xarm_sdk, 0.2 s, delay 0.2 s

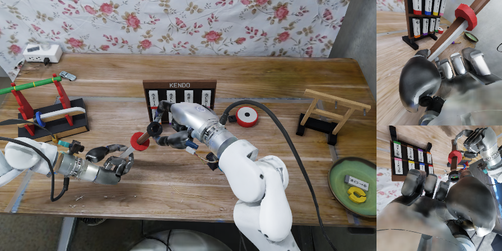R 421 43 305, 15 82 -55, -98 6 -18, 33, tips 30 -137 246, 29 -183 246, 29 -143 144, 51 -138 138, 63 -148 117. L 470 151 118, 78 -62 -13, -60 -65 -47, 10, tips -39 159 225, -39 180 226, -14 157 133, 6 160 130, 24 168 117. Camera 32 -28 877, 57 0 -82, -1 -100 0
right.set_servo_cartesian([421.4, 43.2, 304.9, -162.3, 54.6, -79.0])
right.set_gripper_position(296)
right.move_thumb(29.5, -137.3, 246.2)
right.move_index(29.0, -182.7, 245.9)
right.move_middle(28.6, -142.8, 144.4)
right.move_ring(50.8, -138.5, 137.7)
right.move_little(63.4, -148.1, 117.0)
left.set_servo_cartesian([469.8, 151.5, 117.5, -105.2, -60.5, -115.3])
left.set_gripper_position(93)
left.move_thumb(-39.1, 158.7, 225.2)
left.move_index(-39.0, 180.2, 226.0)
left.move_middle(-14.1, 157.5, 133.1)
left.move_ring(5.5, 159.9, 130.3)
left.move_little(23.5, 168.2, 116.8)

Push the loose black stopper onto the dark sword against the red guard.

right.set_servo_cartesian([425.6, 46.0, 297.3, -165.1, 54.9, -81.3])
right.set_gripper_position(145)
right.move_thumb(29.5, -137.2, 246.2)
right.move_index(29.1, -182.4, 245.8)
right.move_little(63.3, -148.3, 117.0)
left.set_servo_cartesian([469.8, 151.4, 117.6, -105.2, -60.6, -115.3])
left.set_gripper_position(0)
left.move_thumb(-39.5, 158.1, 225.6)
left.move_index(-39.0, 180.0, 225.9)
